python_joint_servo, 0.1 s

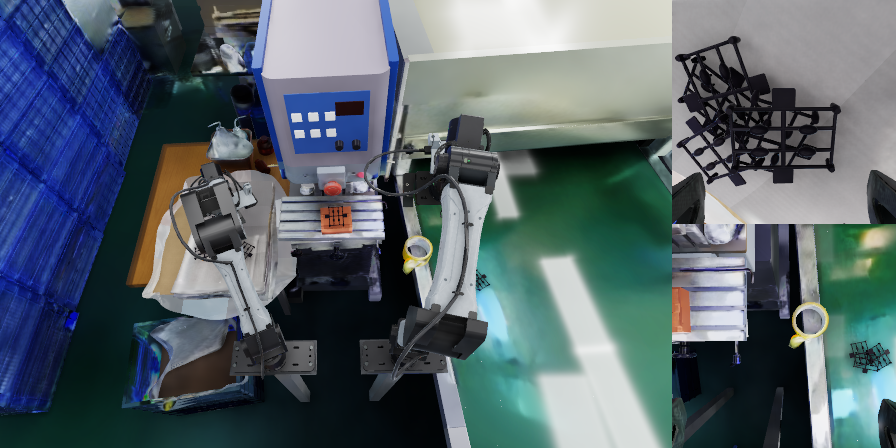R joints -13 77 98 -84 -6 -11, 273 -206 477, 46 0 -89, -1 -100 0, 98. L joints 22 131 86 -26 -4 77, 447 354 134, 27 18 -94, -76 -56 -33, 81. Camera -180 -4 1106, 52 1 -85, -1 -100 -1
right.servo_j([-0.229, 1.343, 1.702, -1.466, -0.099, -0.195])
right.gripper.move(0.098)
left.servo_j([0.387, 2.287, 1.508, -0.460, -0.068, 1.336])
left.gripper.move(0.081)

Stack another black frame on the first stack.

left.servo_j([0.384, 2.291, 1.527, -0.443, -0.079, 1.346])
left.gripper.move(0.082)
